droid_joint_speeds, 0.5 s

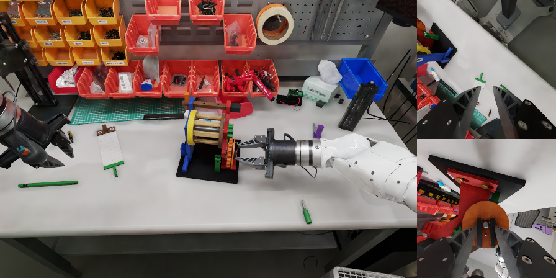R joints 8 -57 -45 -58 -86 38 -55, 550 -4 111, 12 96 -25, -96 5 -28, 34. L joints -92 -37 92 -90 -31 -45 -70, 400 406 218, 23 -14 -96, -69 68 -26, 22. Camera 85 38 672, 67 7 -74, 10 -99 0

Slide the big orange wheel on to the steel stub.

[0.00, -0.01, 0.00, 0.00, -0.01, 0.00, 0.01, 1.00, 0.00, 0.00, 0.00, 0.00, 0.00, 0.00, 0.00, 0.72]
